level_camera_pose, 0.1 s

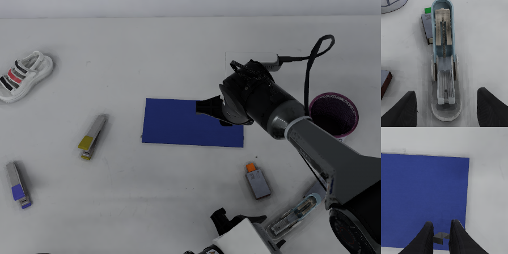R 82 803 414, 0 96 29, 100 0 -1, 11. L 132 824 198, 72 49 49, 56 0 -83, 43. Camera 868, 0 90 44, 100 0 0
R520701354500596529600500499011 L533706300572549549556500417043

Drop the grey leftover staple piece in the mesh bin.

R533690353506594535599498487006 L533706300572549549556500417044
